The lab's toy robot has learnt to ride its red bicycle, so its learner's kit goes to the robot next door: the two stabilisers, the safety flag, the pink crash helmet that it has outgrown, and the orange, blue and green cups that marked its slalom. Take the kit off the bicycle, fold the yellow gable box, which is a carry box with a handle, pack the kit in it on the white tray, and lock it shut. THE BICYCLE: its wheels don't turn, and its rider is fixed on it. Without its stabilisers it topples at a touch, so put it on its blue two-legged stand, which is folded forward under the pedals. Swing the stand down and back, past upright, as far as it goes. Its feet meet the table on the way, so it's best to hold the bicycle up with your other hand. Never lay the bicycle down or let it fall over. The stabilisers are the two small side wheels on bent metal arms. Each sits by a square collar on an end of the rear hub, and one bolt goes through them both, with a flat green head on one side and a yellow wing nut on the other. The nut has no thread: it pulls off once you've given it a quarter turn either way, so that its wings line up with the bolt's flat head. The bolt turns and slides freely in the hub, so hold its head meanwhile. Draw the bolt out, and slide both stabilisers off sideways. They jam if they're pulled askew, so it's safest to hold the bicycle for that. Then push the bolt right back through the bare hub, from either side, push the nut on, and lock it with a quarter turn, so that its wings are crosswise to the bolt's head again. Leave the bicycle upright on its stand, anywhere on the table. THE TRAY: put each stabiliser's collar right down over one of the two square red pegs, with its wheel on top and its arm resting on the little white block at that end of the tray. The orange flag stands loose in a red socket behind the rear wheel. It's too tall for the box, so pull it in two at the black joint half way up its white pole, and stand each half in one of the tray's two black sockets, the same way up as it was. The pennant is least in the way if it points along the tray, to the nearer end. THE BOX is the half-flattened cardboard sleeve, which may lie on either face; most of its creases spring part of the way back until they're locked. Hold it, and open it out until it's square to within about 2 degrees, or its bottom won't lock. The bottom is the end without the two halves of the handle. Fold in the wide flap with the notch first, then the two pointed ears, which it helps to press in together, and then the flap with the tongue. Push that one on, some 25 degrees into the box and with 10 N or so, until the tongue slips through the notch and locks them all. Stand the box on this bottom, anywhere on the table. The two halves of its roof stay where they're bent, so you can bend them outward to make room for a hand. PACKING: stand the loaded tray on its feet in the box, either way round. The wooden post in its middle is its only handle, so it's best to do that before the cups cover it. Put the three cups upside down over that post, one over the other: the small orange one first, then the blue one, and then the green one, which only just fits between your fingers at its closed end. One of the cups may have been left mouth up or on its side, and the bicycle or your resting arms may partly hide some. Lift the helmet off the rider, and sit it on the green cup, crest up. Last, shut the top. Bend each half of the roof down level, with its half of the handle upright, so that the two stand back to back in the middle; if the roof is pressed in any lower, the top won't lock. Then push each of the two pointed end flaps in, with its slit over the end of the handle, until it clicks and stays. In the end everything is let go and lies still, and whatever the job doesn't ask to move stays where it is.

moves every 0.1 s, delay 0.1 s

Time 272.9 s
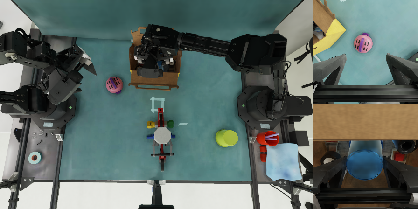C577 R497673334506600502400505508057 L442630298530595499429522433066

R500500500500500500510
R500500500500500500509
hold
R500477500
R500454500
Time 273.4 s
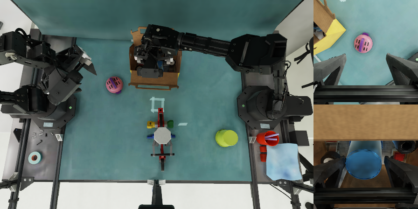C577 R497672333507600502401506508065 L442630298530595499429522433066

R498434501
R497425501
R499440500501499503500
R500459499
R504475493501498501500
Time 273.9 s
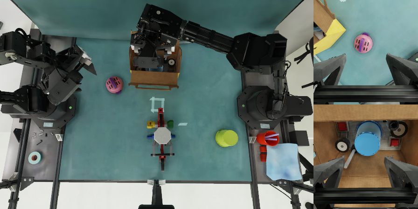C577 R497652334508600501401508509065 L442630298530595499429522433066

R508480487501497500500
R516480477502494500500
R523480468502493499500
R526481465502492498500
R518486476501494499500
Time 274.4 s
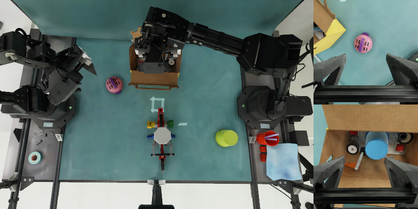C577 R504647324512599503401512503065 L442630298530595499429522433066

R519487477501494500500
R524489475501494499500
R528487470502492499500
R519489476502493500500
R519492477502493501500
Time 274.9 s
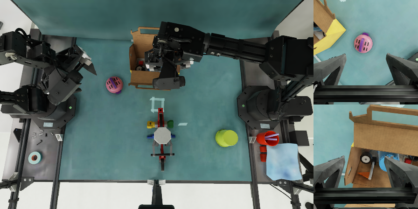C577 R512645314515599505401515496065 L442630298530595499429522433066

R524494475502493500500
R528494471502492500500
R520495477501494500500
R519498478501494501500
R523502476501494501500
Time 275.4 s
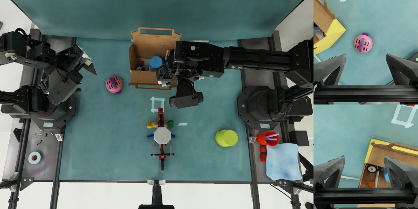C577 R522644303515599508402516486065 L442630298530595499429522433066

R527504470501492501500
R519502477501494501500
R518506479501494500500
R521510478501494500500
R525513472501492501500
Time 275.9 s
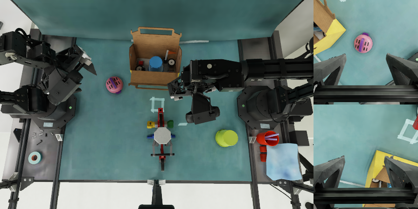C577 R531647292514599510404516477065 L442630298530595499429522433066

R518508478501494501500
R518510480500494501500
R522514479500494500500
R525517474500492501500
R518512479500494500500
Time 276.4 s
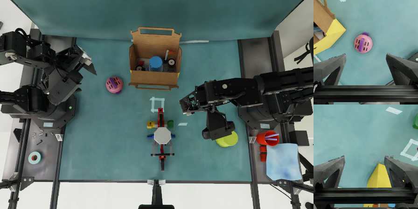C577 R540652282511599511406514468065 L442630298530595499429522433066

R518513480499494501500
R522516480499494501500
R526519475498493501500
R519514481499494500500
R520515482499494500500
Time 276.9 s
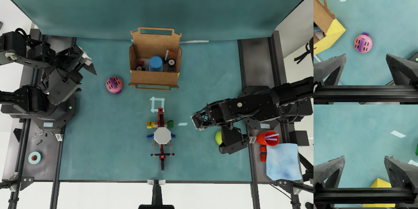C577 R549658272508599510410512459065 L442630298530595499429522433066

R523517481498494501500
R528520476498492502500
R520515482498494501500
R521516483498494501500
R524518483497494501500
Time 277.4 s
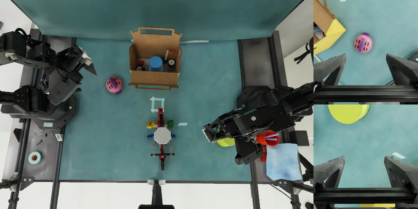C577 R558664265505600508413508452065 L442630298530595499429522433066

R527520479497493501500
R521516484498495501500
R518514488498496501500
R517513490498496500500
R516513491499496500500
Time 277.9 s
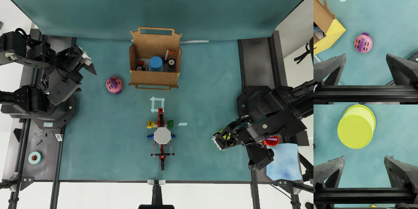C577 R567670258502600504417503445065 L442630298530595499429522433066

R514511492499497500500
R511509494499497500500
R509508495
R509508496
R508507496500498500500
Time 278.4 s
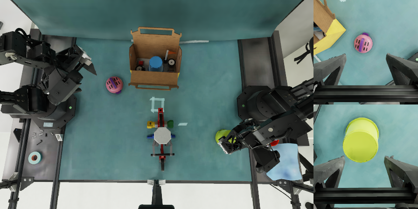C577 R571673255501600502419501442065 L442630298530595499429522433066

R508508496
R508507496499498499500
R506506498
R504504499
R502504500
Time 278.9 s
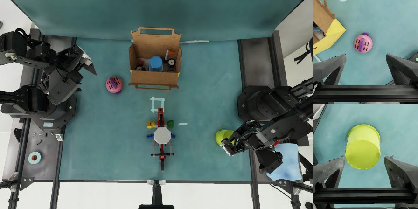C577 R573675253500600500419500441065 L442630298530595499429522433066

R502504501
R502504501
R502503501
R502503500
R501502500
hold
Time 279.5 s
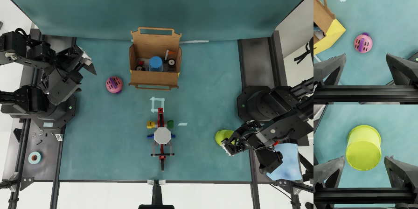C577 R574675253501600500420501440065 L442630298530595499429522433066

hold
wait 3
R501501499
R501502499
R502504499
R501505499
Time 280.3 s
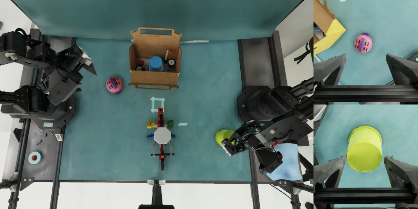C577 R574676253501600501420501440065 L442630298530595499429522433066

R500504500
R500502500
hold
hold
R500507500
R500513500
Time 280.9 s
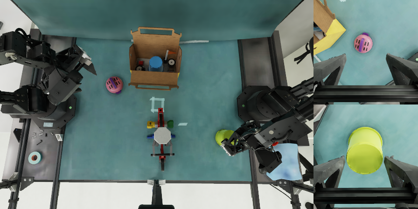C577 R574678253501600501420501439065 L442630298530595499429522433066

R500513500
R500509500
R500505500
R500502501
hold
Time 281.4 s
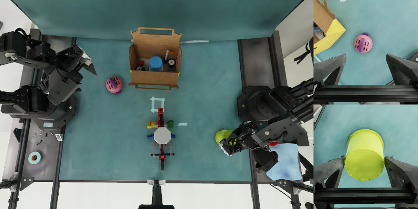C577 R574681253501600501420501439065 L442630298530595499429522433066

hold
R500500500500501501460
R500500500500501501460
R500500500500501500460
R500500500500500500460
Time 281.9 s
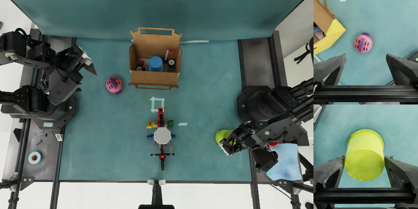C577 R574681253501600501420501440064 L442630298530595499429522433066

R500500500500500500460
R500480500
R500460500
R498464498
R496479497
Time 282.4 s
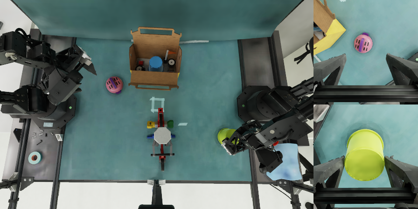C577 R575675254502600502420503440064 L442630298530595499429522433066

R496491497
R496494497
R496494497
R496494496
R497496497
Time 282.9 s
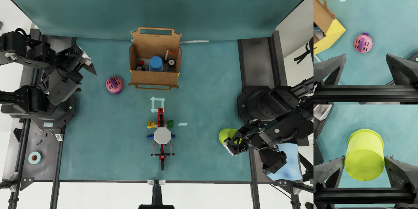C577 R575672254501600501420502440064 L442630298530595499429522433066

R498498498
hold
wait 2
R489491507502502499490 L500506503501501501500
R479483515504505498490 L501511505
R472479521505507498490 L501516507501501503500
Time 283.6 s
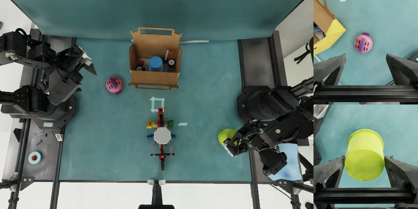C577 R572668255501600502419502442064 L442631298530595499429522434066

R480487516504505498490 L501513506
R481487517504505497490 L500513507
R478483520505506497490 L501515508501500502500
R474480525505508496490 L501518509501501503500
R482487518504505497490 L500513506
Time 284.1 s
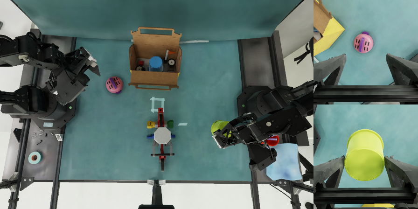C577 R561660262505600508414508450064 L443637300527596500427520435066

R482486518503505497490 L500513507501500503500
R480483521504506497490 L500515508
R475479526504508496490 L500518509501501503500
R482486520503506497490 L500512507
R483486520503505497490 L500512507501500503500
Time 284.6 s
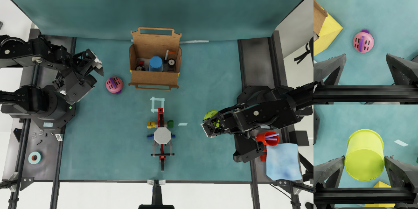C577 R553653271510599512409514460064 L443642303524597501425519437066

R481483523503506497490 L500515507501500503500
R477479528503508497490 L500518508501501503500
R484485521502506498490 L499512507
R485485520501505498490 L499512507500501502500
R482483523501505497490 L499515508500501503500
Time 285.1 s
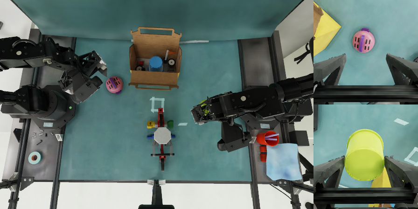C577 R545646278513598514407517468064 L444647304521598501423517439066

R478479529501508497490 L500517508500501504500
R485485522501506498490 L499513506
R485486522501505499490 L499513506500500503500
R482483524500505499490 L500514507501501503500
R478480530499507499490 L499517509501501503500
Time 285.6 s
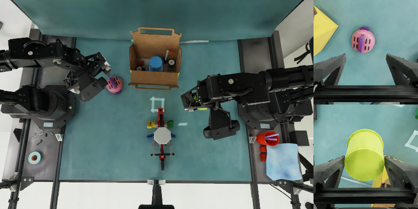C577 R537638287517598514405520476064 L445653307516599501421514441066

R486486524500506499490 L499512507
R485488523499505499490 L498512507500501502468
R480488525498505500490 L499514507500501503468
R476486531497507501490 L499517508500501504480
R484490524498505501490 L498513506
